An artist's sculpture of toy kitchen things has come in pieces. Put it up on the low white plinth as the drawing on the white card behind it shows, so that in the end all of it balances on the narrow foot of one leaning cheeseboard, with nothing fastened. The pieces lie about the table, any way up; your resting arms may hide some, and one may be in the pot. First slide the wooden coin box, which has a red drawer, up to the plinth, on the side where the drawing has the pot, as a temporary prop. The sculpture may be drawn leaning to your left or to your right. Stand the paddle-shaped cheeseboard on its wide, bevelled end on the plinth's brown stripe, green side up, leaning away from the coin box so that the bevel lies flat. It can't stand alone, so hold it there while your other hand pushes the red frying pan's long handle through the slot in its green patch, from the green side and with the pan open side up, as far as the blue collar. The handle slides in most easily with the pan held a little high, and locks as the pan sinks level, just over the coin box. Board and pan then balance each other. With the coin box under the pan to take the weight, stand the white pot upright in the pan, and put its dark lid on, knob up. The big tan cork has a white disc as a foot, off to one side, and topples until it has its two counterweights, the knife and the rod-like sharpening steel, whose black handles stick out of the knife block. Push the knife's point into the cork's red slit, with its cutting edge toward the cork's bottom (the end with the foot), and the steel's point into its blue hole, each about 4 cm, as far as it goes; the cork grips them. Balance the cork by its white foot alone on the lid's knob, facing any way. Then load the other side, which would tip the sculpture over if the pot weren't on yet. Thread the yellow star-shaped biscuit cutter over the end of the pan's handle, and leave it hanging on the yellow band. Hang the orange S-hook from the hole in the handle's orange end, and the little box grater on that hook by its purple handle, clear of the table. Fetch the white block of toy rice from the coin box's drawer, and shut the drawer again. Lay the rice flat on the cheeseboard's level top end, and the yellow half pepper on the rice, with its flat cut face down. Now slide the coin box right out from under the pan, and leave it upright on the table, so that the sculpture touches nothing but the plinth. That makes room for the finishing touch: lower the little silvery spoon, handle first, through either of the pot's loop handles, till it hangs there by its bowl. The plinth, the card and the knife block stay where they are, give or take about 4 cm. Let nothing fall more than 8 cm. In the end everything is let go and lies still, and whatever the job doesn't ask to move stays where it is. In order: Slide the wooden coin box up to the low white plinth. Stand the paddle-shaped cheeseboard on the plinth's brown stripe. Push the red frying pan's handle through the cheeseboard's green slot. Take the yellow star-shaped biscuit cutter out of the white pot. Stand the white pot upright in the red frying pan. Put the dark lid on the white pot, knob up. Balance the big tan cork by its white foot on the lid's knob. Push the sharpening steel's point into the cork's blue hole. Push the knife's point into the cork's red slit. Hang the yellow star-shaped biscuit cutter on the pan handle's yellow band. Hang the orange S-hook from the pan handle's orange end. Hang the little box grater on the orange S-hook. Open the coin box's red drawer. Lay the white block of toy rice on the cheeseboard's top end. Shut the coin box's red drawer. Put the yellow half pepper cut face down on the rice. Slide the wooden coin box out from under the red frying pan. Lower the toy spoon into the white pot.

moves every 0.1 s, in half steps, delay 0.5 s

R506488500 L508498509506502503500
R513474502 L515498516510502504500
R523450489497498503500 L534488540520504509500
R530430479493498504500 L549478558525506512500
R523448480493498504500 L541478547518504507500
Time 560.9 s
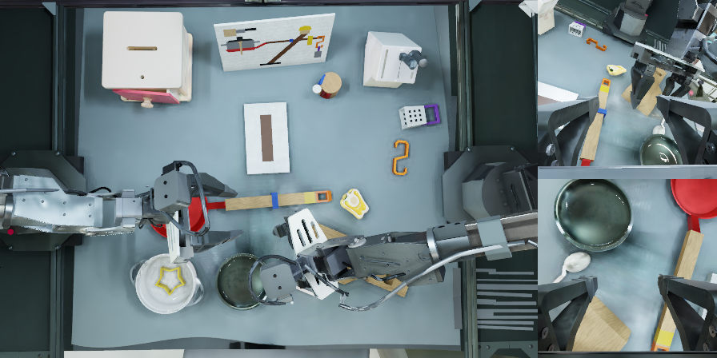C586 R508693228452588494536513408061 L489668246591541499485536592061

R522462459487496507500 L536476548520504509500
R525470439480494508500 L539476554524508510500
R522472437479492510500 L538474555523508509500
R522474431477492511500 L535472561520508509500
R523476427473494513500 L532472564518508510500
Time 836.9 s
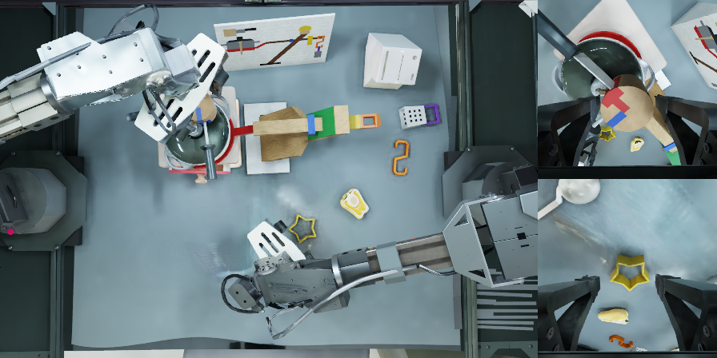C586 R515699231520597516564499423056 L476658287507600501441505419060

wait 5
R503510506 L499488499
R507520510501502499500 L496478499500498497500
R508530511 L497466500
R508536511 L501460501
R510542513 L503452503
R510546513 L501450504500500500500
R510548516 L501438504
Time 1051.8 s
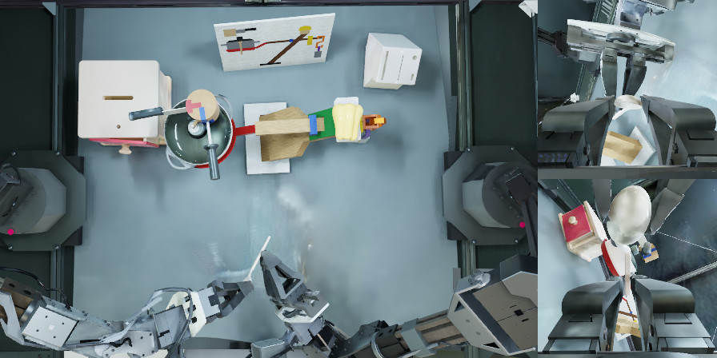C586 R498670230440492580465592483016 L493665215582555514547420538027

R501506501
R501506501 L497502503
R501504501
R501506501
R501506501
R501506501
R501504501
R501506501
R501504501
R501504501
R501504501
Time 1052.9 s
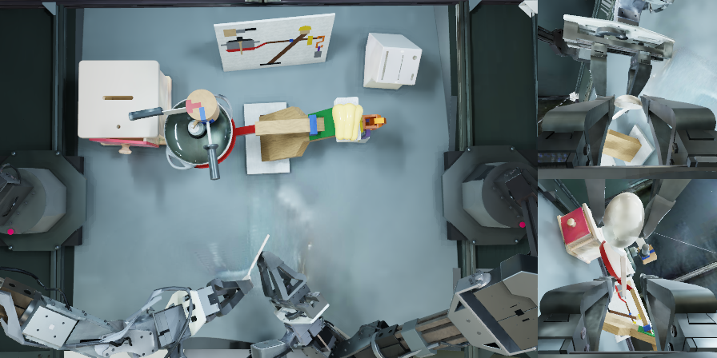C586 R498669230440492580464592483025 L493665216582555515547420538027

R500506503
R501504501
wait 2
R500504500
hold
R506506494
R511506486
R524506468
R533508454
R539510445
R539512442
R530516456 L497492503496496499500
R523516469 L491484506492494497500
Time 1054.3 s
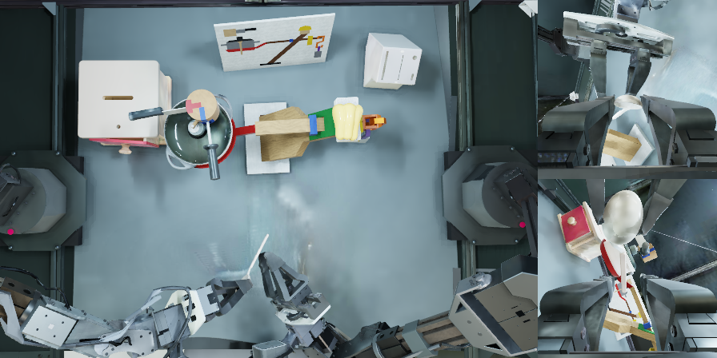C586 R500670228441492580464592482025 L492665216582555515547420538027

R511516486 L483470514483486494500
R504516496 L474460520476480493500
R500516500 L469454522472476491500
R500516500 L463452522470476490500
R499514499 L459454521468476490500
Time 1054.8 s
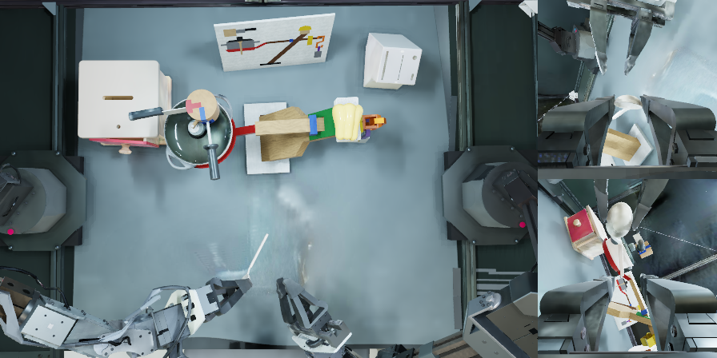C586 R507669217440492580463591481025 L492664216582555515546421541027

R500514500 L457456522468476490500
R500516500 L457460522469476491500
R500514500 L457464525469476494500
R500514500 L456468524469476494500
R499514499 L453470524468478493500
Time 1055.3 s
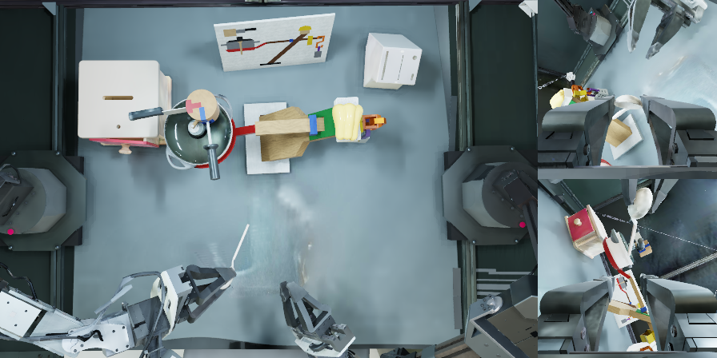C586 R508669217440492580463591481025 L485654222583552518530430566027

R500514500 L453474524468478496500
R500514500 L453478524468478496500
R500514500 L453482524468478496500
R500514500 L452484519468480496500
R500516500 L452488522469480497500
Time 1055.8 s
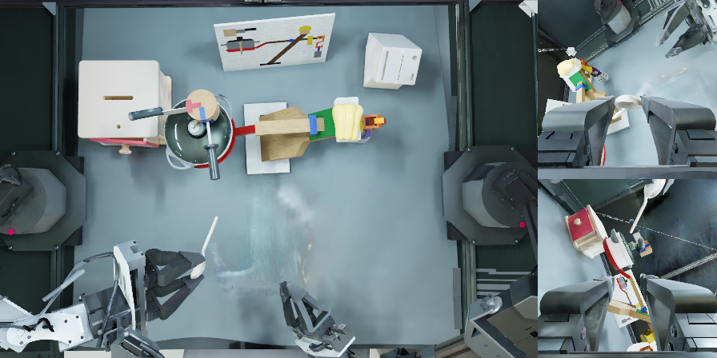C586 R508669217440492580463591481025 L475644228583552521509450586027

R500516500 L452490522469480500500
R500514500 L452494522469480500500
R500514500 L452498519469480500500
R500510500 L452500519467480501500
R500510500 L452504519469482503500
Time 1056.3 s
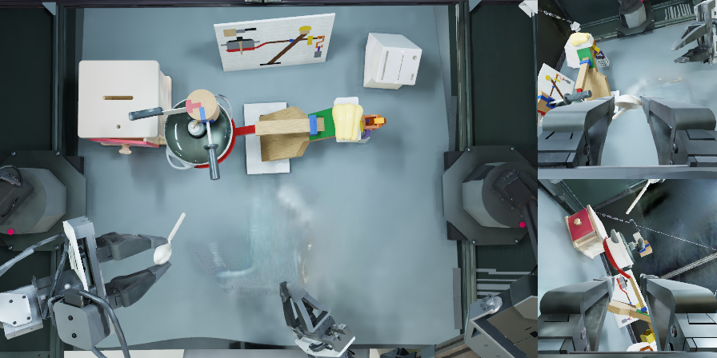C586 R508669217440492580463591481025 L463638235582553521488480597027

R500508500 L464506524472478503500
R500508500 L477510525476476504500
R500508500 L504514535483470508500
R500508500 L527518547487466510500
R500508500 L546516558490462510500
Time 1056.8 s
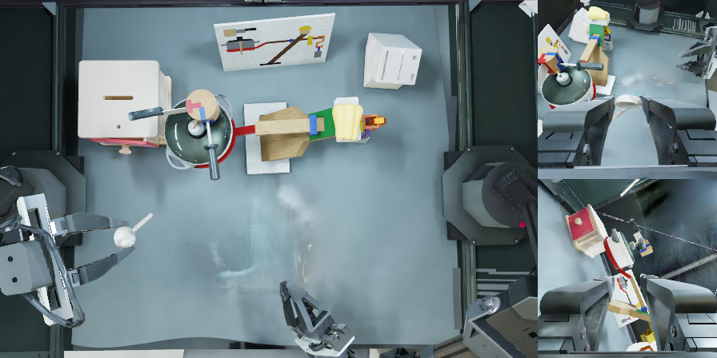C586 R508670217440492580464591482025 L451635241580557518471510595027

R500508500 L555514561491460508500
R500506500 L542508540496474507500
R500506500 L538508538496478504500
R499506499 L538510541494480503500
R500506500 L538510550494476503500
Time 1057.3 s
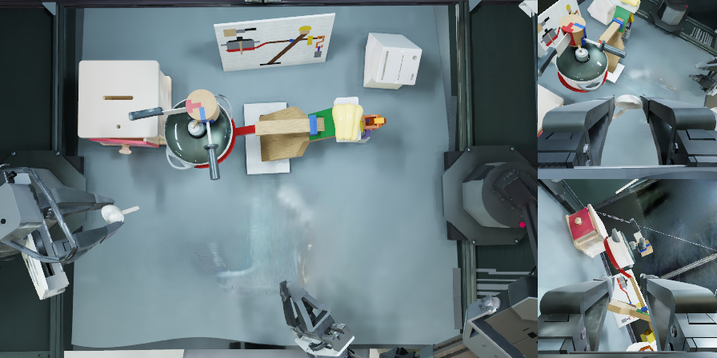C586 R508670217440492580464591482025 L451638250573563526450522584027

L532508544494480503500
L529506533496486504500
L525504528497488503500
L522502523500492503500
L520502517500494503500
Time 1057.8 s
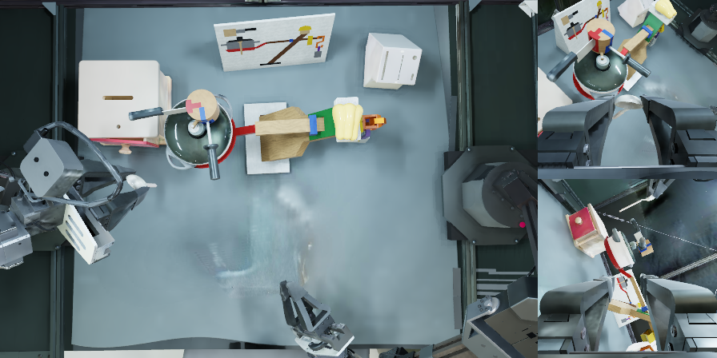C586 R508671217440492580464592482025 L458641261564567537433526569027

L518502516499494501500
L517502511
L517502511501496501500
L517500514501496501500
L517498514
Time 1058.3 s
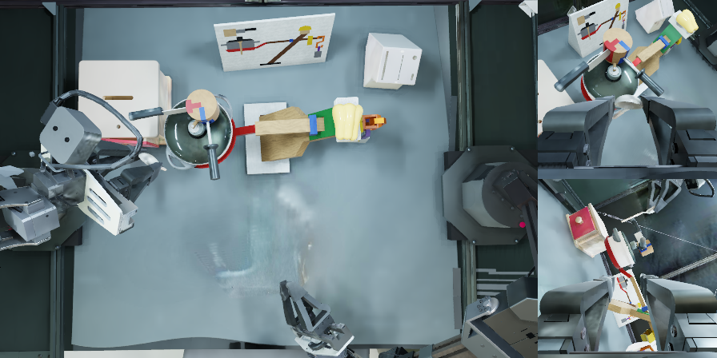C586 R508671217440492580464592482025 L461642267559570541425528561027

L515498510
L513498504
L511498503
L513498502
L513500502
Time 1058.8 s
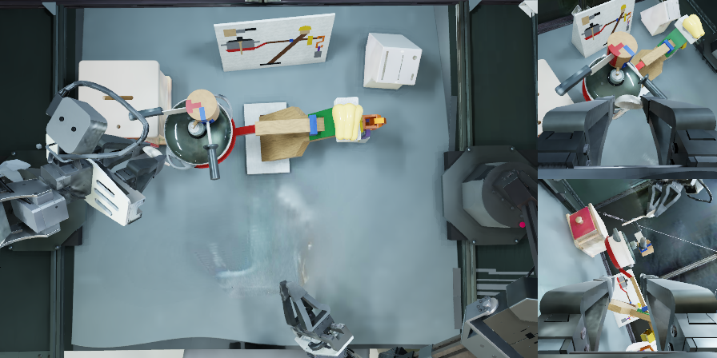C586 R508671217440492580464592483025 L462643270558570542423529557027

L513500502
L511498503
L511500503
L511500503
L513500502
L513500502
L511498503
L510498501
L510498501
L510502504503500503500
L510504507
L508506506
L510508504501500501500
L510512501
L508514503
L507518504
L506520503501502504500
L507518504
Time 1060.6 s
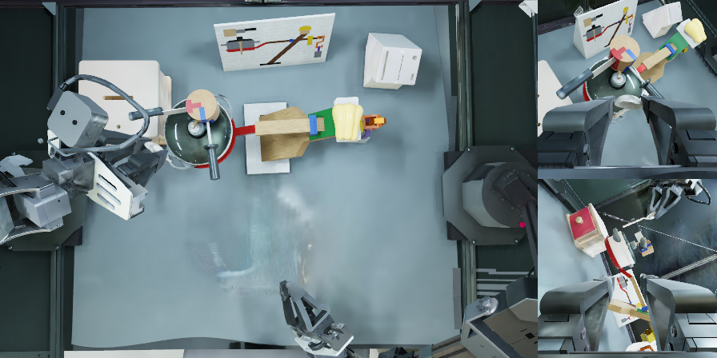C586 R508671217440492580464592483025 L462643271558570542423530556027

L506518503
L506516503
L507512501
L506510500503502506500
L506510497503504506500
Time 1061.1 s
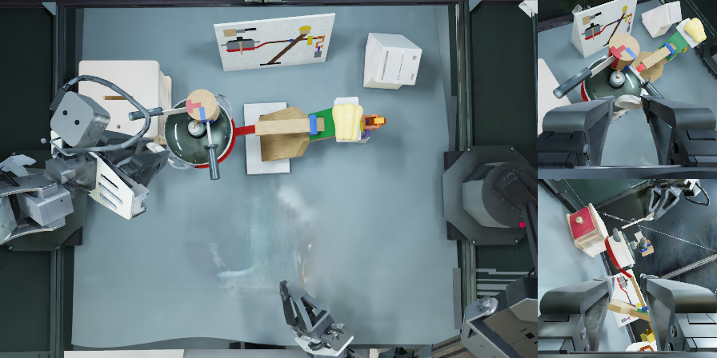C586 R508671217440492580464592483025 L462644271558570542423531556027

L507510499503504506500
L508510500503504506500
L508508500504504504500
L507506501504502504500
L507508501504502504500
L507508501504502504500
